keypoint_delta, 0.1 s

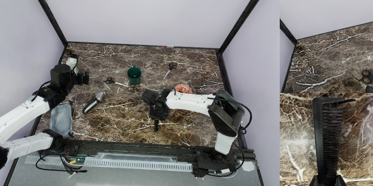R 105 839 296, -2 100 1, 100 2 -8, 22. L -308 647 488, 2 42 91, 97 21 -12, 91. Camera 866, 1 88 48, 100 -1 0

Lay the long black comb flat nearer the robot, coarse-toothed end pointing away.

R500512499527502496484500500 L500500500500500500500500500
